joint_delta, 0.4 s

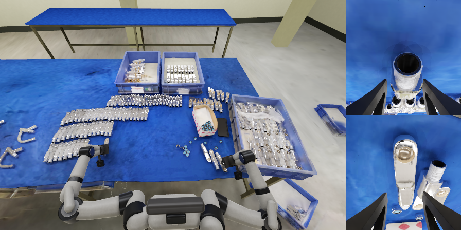R joints 48 81 81 -132 -86 -88 10, 293 -360 60, 26 15 -95, -26 96 9, 43. L joints 42 100 55 -105 -75 -53 -7, 431 479 23, 50 5 -86, -11 99 0, 43. Camera -69 18 1013, 63 -3 -77, -4 -100 2

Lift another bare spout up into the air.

R515473491460509517425501 L479459546487496425490504
